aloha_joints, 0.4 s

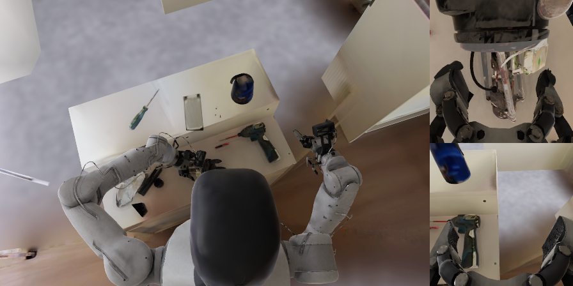R joints -86 -75 122 -128 -49 -27 60, 455 -355 262, 94 23 -26, 25 -97 2, 120. L joints 10 -44 11 -92 49 -47 -12, 360 99 37, -13 -58 -81, -97 25 -2, 95. Camera 70 16 1243, 32 -1 -95, -4 -100 -1
[0.183, -0.770, 0.198, -1.600, 0.850, -0.818, -0.211, 0.79, -1.503, -1.311, 2.134, -2.226, -0.854, -0.465, 1.051, 1.00]

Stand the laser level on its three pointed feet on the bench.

[0.148, -0.802, 0.279, -1.585, 0.848, -0.771, -0.171, 0.77, -1.503, -1.311, 2.134, -2.226, -0.854, -0.465, 1.051, 1.00]
